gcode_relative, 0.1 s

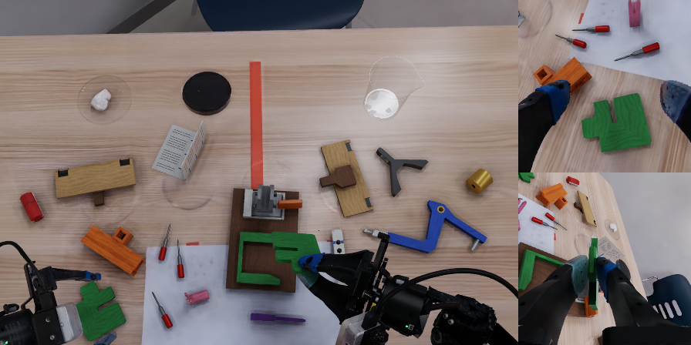R 235 -55 150, 43 89 -16, 65 -18 74, 6. L 202 211 72, 34 -72 -60, -94 -26 -21, 74. Camera 125 2 814, 33 -1 -94, -3 -100 0

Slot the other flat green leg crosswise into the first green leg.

T1 G91 G1 X0.0 Y0.0 Z0.0 A0.0 B0.0 C0.0 S0.0
T2 G91 G1 X-3.7 Y11.5 Z-3.2 A0.3 B2.0 C1.7 S74.4
